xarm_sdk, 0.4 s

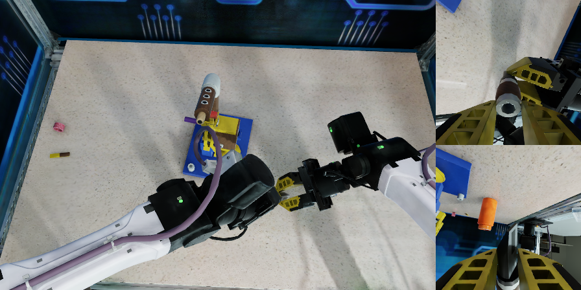R 240 -95 149, -14 76 -63, -94 -30 -15, 18. L 217 -53 198, 32 -56 -77, 38 -66 64, 23. Camera 34 34 826, 43 1 -90, 4 -100 1
right.set_servo_cartesian([240.4, -95.1, 149.3, -166.6, 49.4, -61.9])
right.set_gripper_position(163)
left.set_servo_cartesian([217.2, -52.5, 197.6, 139.9, 0.1, 29.7])
left.set_gripper_position(213)

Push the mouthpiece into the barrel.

right.set_servo_cartesian([240.2, -94.9, 149.9, -166.3, 49.8, -61.6])
right.set_gripper_position(283)
left.set_servo_cartesian([217.0, -52.0, 198.0, 140.2, 0.5, 29.6])
left.set_gripper_position(0)
